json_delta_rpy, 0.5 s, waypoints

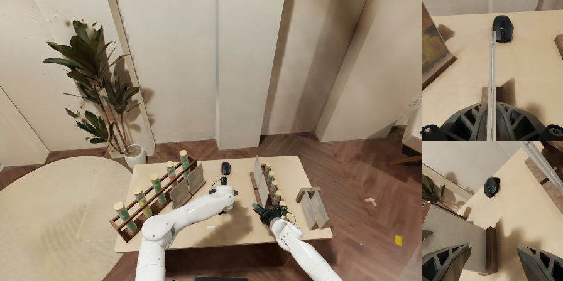R 526 -193 167, 79 42 -44, -4 -68 -73, 52. L 607 -16 179, 62 0 -78, 0 -100 -1, 6. Camera -59 8 1243, 71 3 -71, 3 -100 -2

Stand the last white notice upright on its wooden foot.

{"right": {"position": {"x": 0.1, "y": -0.3, "z": -0.3}, "rotation": {"roll": 0.0, "pitch": 0.1, "yaw": -0.1}}, "left": {"position": {"x": -0.6, "y": -1.3, "z": 3.1}, "rotation": {"roll": -0.1, "pitch": -0.1, "yaw": 0.4}, "grip": 0.51}}
